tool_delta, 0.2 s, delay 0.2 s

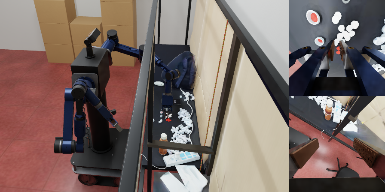R -143 953 1073, 55 84 -6, 38 -31 -87, 75. L 172 1243 1545, -2 98 -19, 100 0 -10, 12. Camera 1264, 0 56 83, 100 0 0

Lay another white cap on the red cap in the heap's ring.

R500500500500500500500 L499465475500500499499
